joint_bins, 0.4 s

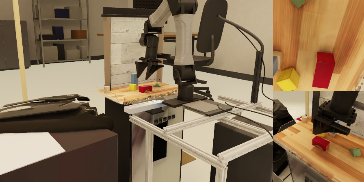R joints -9 95 63 -60 -9 69, 266 24 78, -1 16 -99, -98 -20 -2, 53. Camera -720 754 324, 79 -56 -25, -58 -82 1

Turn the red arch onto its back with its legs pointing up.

128 128 128 128 128 127 182
